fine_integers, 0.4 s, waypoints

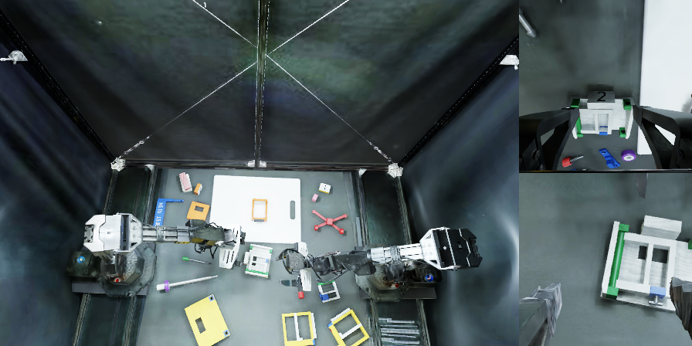R -16 -78 134, -5 80 -60, 100 6 -1, 63. L 52 51 63, -3 -26 -96, 99 -15 1, 63. Camera -177 10 1254, 42 -2 -91, 2 -100 3
-1597,-7849,13395,-16137,-17008,-7965,6280,5189,5118,6261,22338,19254,-2946,6280

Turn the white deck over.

-1596,-7851,13392,-16121,-17016,-7955,6280,4490,5400,3602,22633,19323,-2787,6280
